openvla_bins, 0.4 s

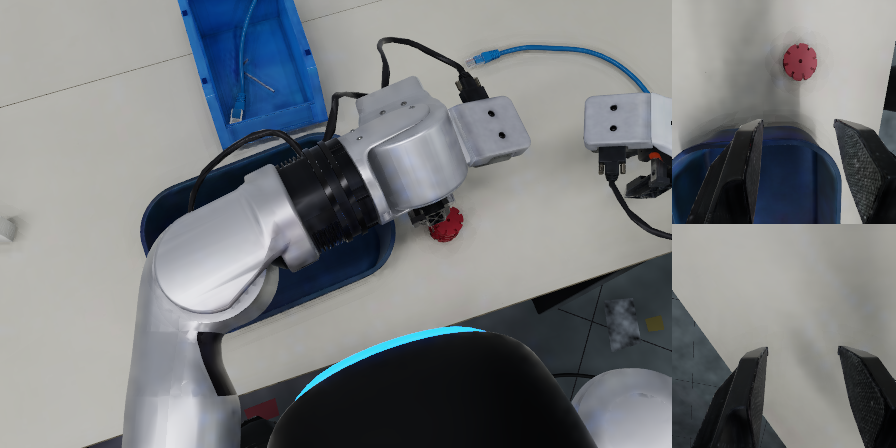R 301 -53 669, -10 29 95, 14 -94 30, 41. L 83 -27 611, 23 22 95, 34 90 -29, 41. Camera 693, 0 -30 -96

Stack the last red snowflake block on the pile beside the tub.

done
